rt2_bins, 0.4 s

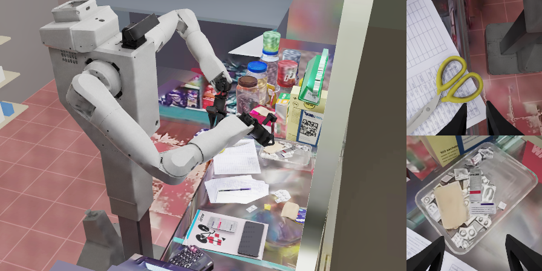R 593 273 121, 40 58 -71, 78 -62 -7, 61. L 318 299 105, -3 -50 -87, -100 7 -1, 19. Base. Head 0 59. Camera 933 -1383 1284, -31 77 -56, 93 37 0

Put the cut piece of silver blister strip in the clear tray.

0 127 128 129 129 129 128 79 128 128 128 128 128 128 197 128 128 128 128 128
